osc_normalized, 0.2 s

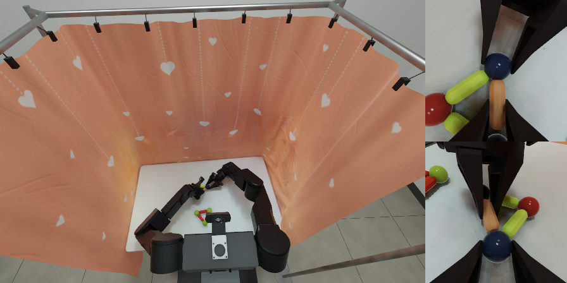R 461 43 31, -39 78 -48, 88 47 4, 33. L 423 87 31, 31 -50 -81, -70 -70 16, 17. Camera -117 26 1252, 63 -2 -78, -3 -100 -1

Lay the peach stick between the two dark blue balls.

[0.000, 0.000, 0.000, 0.000, 0.000, 0.000, 0.54, -0.003, 0.000, 0.001, 0.000, 0.000, 0.000, 0.98]
